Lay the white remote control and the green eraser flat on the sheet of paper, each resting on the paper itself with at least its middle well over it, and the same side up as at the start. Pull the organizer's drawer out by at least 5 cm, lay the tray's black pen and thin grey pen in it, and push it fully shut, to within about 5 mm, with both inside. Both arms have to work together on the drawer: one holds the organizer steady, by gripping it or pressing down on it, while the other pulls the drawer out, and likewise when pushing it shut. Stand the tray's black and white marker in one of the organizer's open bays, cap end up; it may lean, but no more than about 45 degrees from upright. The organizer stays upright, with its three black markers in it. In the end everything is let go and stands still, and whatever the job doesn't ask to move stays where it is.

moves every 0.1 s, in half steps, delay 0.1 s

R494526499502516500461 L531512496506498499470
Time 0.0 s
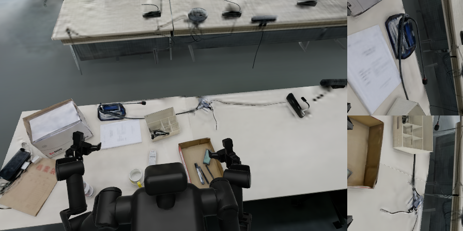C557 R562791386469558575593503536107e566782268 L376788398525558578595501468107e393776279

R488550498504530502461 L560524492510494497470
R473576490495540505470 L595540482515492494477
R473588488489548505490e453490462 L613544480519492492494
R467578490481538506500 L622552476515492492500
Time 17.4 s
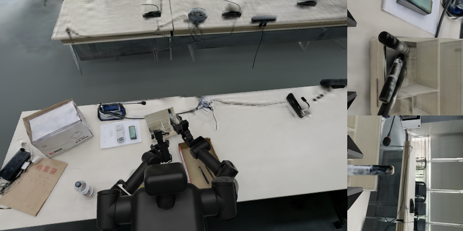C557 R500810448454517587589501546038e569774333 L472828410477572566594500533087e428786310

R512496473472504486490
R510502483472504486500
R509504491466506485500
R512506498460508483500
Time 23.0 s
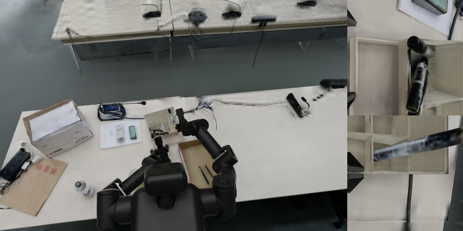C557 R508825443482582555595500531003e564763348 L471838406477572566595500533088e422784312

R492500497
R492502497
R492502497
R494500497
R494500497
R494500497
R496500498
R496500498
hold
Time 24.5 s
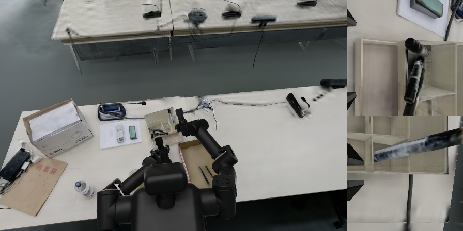C557 R507824441481583553595501532026e565764347 L471831400480573565595500530076e416783309

R524450471500500498500 L404458479496514499460
R538470442496498498500 L391464482494518497460e396464460
R550496410491496495500 L375464486494518499460e393452456
R558500397491498495500 L373464484494516499469
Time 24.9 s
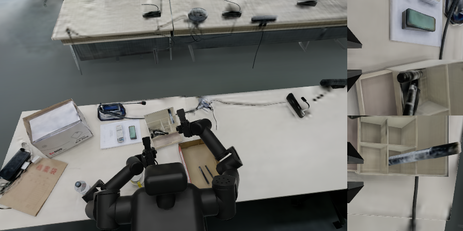C557 R512817429482585550594500534027e573766342 L450824396489577563599500517014e396775303

R561506389489498494500 L383466487496516501486
R563510385489496494500 L397470487496514501500
R563508385489496494500 L425478490498510500500
R563508385489496494500 L448484495498506500500
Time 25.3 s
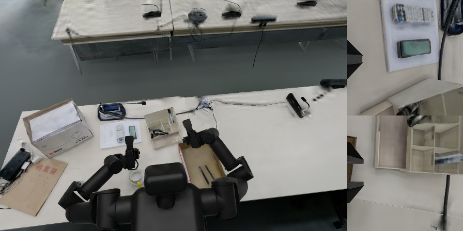C557 R524818405483589541593500537027e585769328 L429818394496578562600500507000e380763297

R561512387491496495500 L478494495
R561516387489498493500 L492496499
R559526387489498493500
R559534389489496493500e571456422
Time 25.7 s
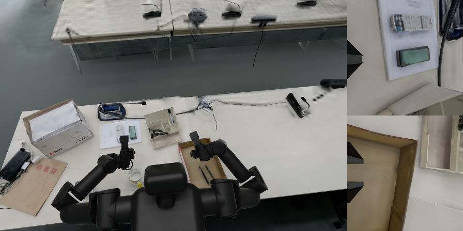C557 R535820382485593534592500540027e598766313 L426818393496579561600500506000e376759296

R553544402489496494500e559456431
R547548417493498495500
R526546453
R511544481
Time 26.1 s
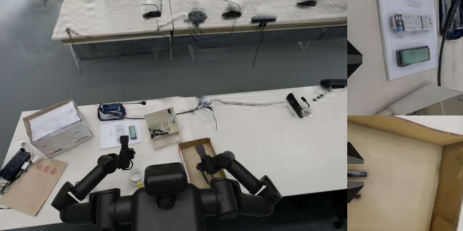C557 R543830365486595528591500542027e607761301 L427818393497579561600500506000e376759296

R504524499
R502508498
R504500502
R503500504
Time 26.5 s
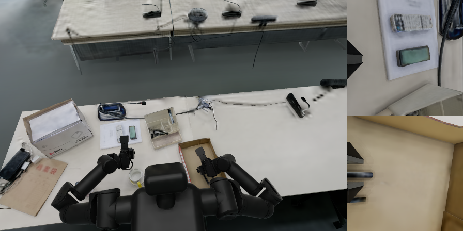C557 R543833365487595528591500542027e606761299 L427818393497579561600500506000e376759296

R503500504
R503500504
R501500504
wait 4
R502512498
R502524498
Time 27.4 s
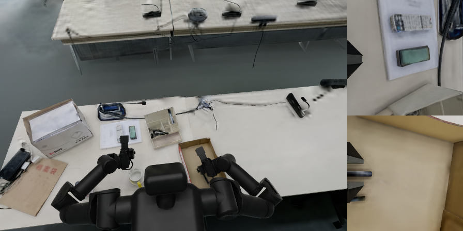C557 R544833366487595529591500541027e606762299 L427818393497579561600500506000e376759296

R501528492
R501524494
R501514494
R499508496
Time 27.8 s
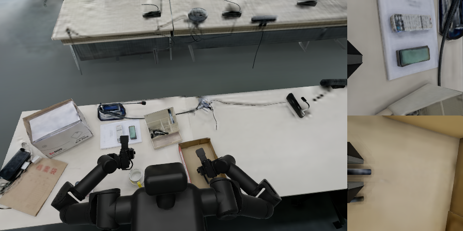C557 R544838365487595529591500541027e606762299 L427818393497579561600500506000e376759296

R499504496498500500473
R498502498498500500473
R498500498500500500484
R500500498500500500491
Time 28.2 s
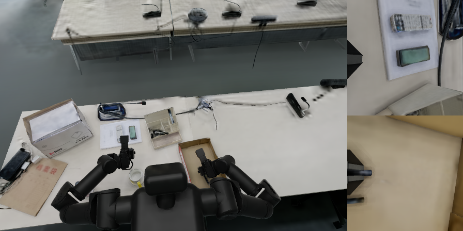C557 R544838365487595529591500541009e606763299 L427818393497579561600500506000e376759296

R500500498498500500491
R500500498498500500491
hold
hold
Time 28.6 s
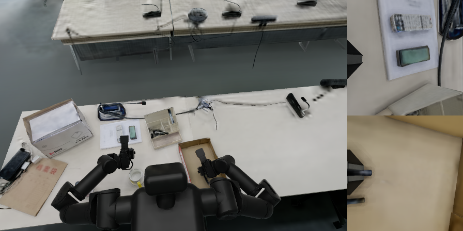C557 R544838365487595528591500541009e606762299 L427817393497579561600500506000e376759296

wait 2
R500470500
R500438500
R501408508504498499491
R499394510
R477418525510484503491
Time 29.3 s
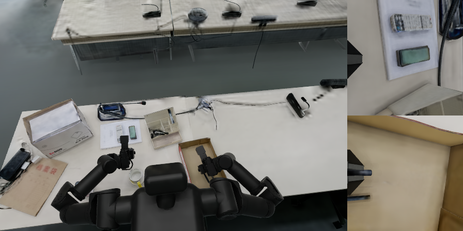C557 R543821364487595527591501542009e607760302 L427817393497579561600500506000e376759296

R458446541514472504491
R435470548515462506491
R418484556517456508491
R412490559519454509491e475500571
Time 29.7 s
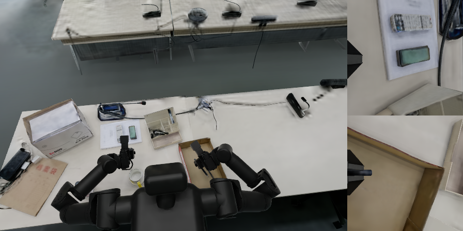C557 R531815373475592532577498564009e604760313 L427817393497579561600500506000e376759296

R407492561519450509491e488476577
R414494557518448504491
R410494555516448502491
R408494557513450496491
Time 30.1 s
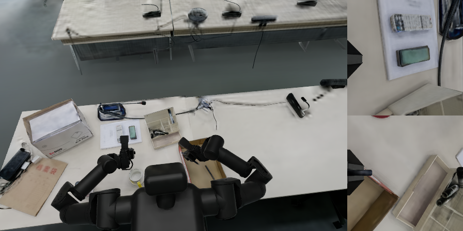C557 R512814385459586531548492587009e598757329 L427817393497579561600500506000e376759296

R408496559511450493491
R405494562511448489491
R411498563510448483491
R407496565511448481491
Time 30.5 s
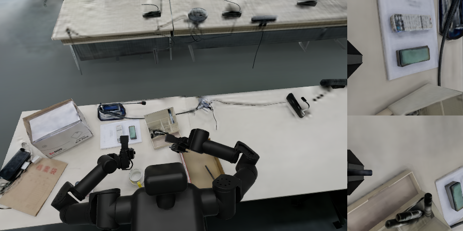C557 R492814397455587519511484598009e585750347 L427817393497579561600500506000e376759296

R413496565511452479491
R426496559509458481491
R437498552506464483491
R459500539506476487491
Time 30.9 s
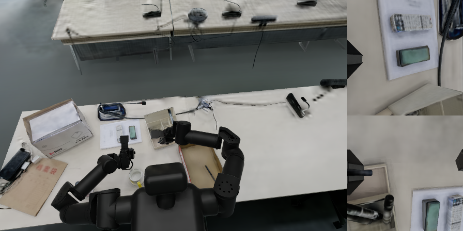C557 R475814408462592510477480595009e568742361 L427817393497579561600500506000e376759296

R472498527505484491491e454492512
R490500515502492496491e479502503
R494500503
hold
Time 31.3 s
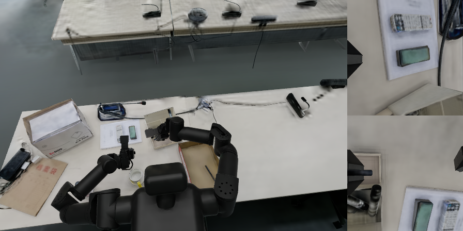C557 R471814411464593510470479593009e560740364 L427817393497579561600500506000e376759296

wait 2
R502522498
R502542496
R502556496
R500556498
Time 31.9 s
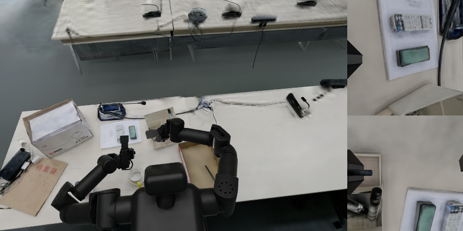C557 R471820411464593510470479593009e559742363 L427817393497579561600500506000e376759296

R499550504
R499544506
R499540510
R499540510
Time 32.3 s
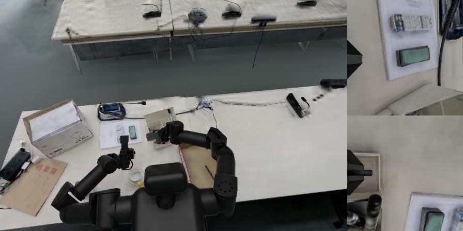C557 R471829412464593509470479593009e556746361 L427817393497579561600500506000e376759296

R499536510
R499530508
R499518506
R500508502
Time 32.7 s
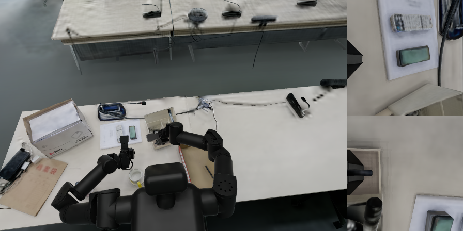C557 R471835414464593509470479593009e552749360 L427817393497579561600500506000e376759296

R500504502500500498514
R500502500500500498508
R500500500500500500505
hold
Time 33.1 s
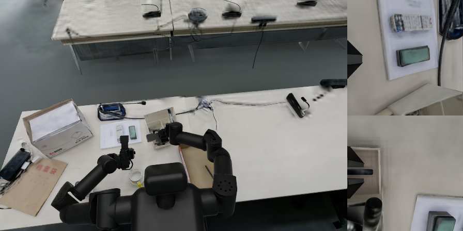C557 R470835414464593509470479593017e552749360 L427817393497579561600500506000e376759296

hold
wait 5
R503472490
R504446482
R504420484
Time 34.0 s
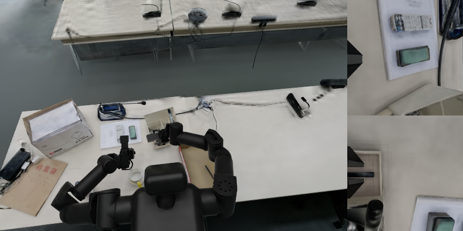C557 R471831412465593509470479593017e556747361 L427817393497579561600500506000e376759296

R504410486
R533428478497516508513
R561452468494530513513
R593480452492540515509
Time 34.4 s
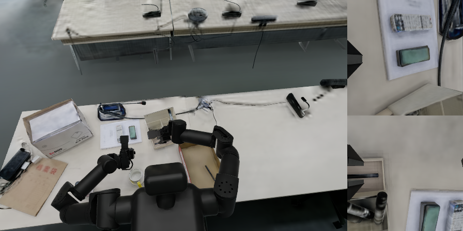C557 R479817408462592512482480596027e569745358 L427817393497579561600500506000e376759296

R600488440491546519500e617554418
R609496434491548521500e617560394
R608500429491550525500
R611500434492552517500
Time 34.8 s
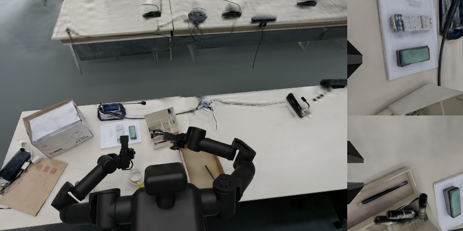C557 R501815396454586522520485597029e591752341 L427817393497579561600500506000e376759296

R615502436491552511500
R609504437490550503500
R613506440485552494500
R605512439483550494500
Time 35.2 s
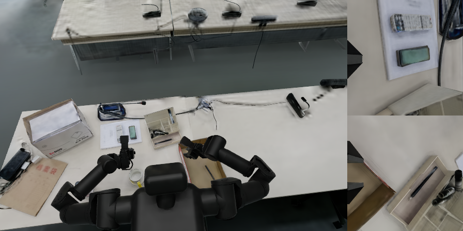C557 R524815383463587532555493583029e605756320 L427817393497579561600500506000e376759296

R608520443483550492500
R608538441481550491500
R604550445481550493500
R585558449480542495500
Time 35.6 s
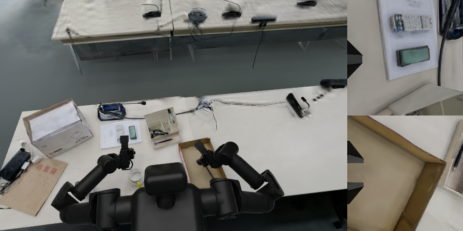C557 R546821372480593532581498558029e609757304 L427817393497579561600500506000e376759296

R570558457484532496500e520478456
R538552475490518499500e515482480
R516548488496504498500
R499526494
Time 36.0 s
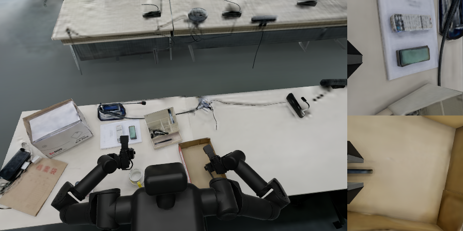C557 R556832368486595529589499546029e611755297 L427817393497579561600500506000e376759296

R495508493
R496502498
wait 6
R500512500
R500524498
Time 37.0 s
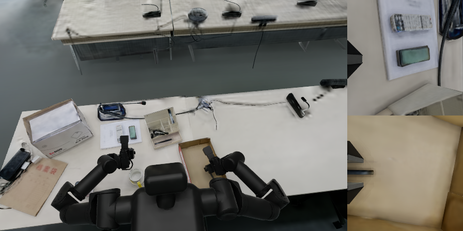C557 R555833367486595528589500546029e611756296 L427817393497579561600500506000e376759296

R500526498498502500500
R500522498
R500512502
R500504502
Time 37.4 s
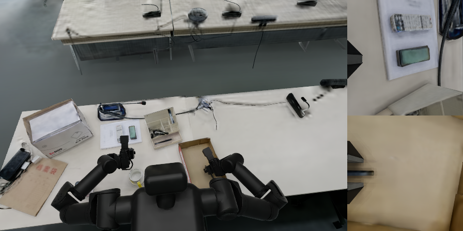C557 R555838366486595527589500545029e610757296 L427817393497579561600500506000e376759296

R499500504502500500470
R501500504502500500470
R502500500500500498483
R502500500500500498493
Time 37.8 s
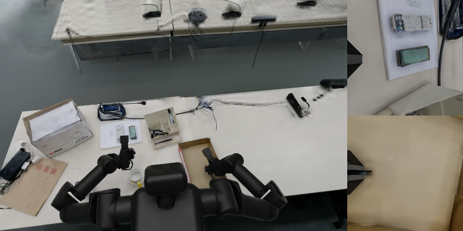C557 R555838367486595528589500545008e610757296 L427817393497579561600500506000e376759296

R500500500500500500493
R500500500500500500493
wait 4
R498468502
R496436503500498500493
R477414523508486503493
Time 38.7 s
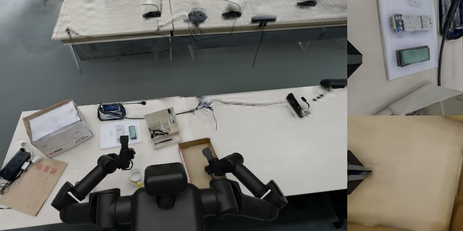C557 R554832366485595526589501546008e610757298 L427817393497579561600500506000e376759296

R457406535512478504493
R432430546513468506493
R418456556515462508493e488496577
R396474559515456510493e479500586
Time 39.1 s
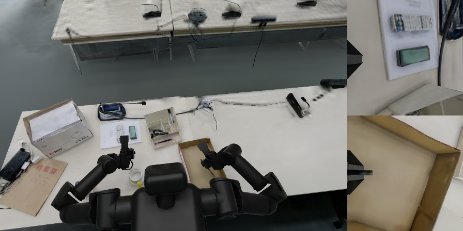C557 R541819374475592529577501564008e608756308 L427817393497579561600500506000e376759296

R391484564517452510493
R381486563513450510493
R383488563511448506493
R383486565512448502493
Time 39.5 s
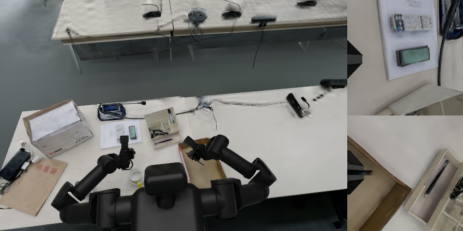C557 R517817387459587526549497587008e600756327 L427817393497579561600500506000e376759296

R389488562511448495493
R391488561507448491493
R395490561506450487493
R397490563506450483493
